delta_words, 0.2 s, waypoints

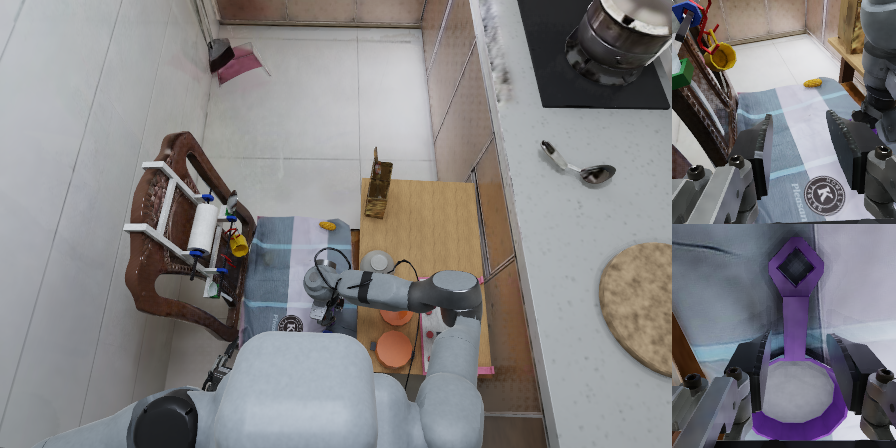R -7 1385 318, 6 100 4, -98 5 18, 39. L -221 1092 165, 24 37 90, 97 0 -26, 34. Camera 1420, 1 91 41, 100 -1 0

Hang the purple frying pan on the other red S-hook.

R right 2 down 6 away 1 tipaway 0 close 1 L right 0 open 1
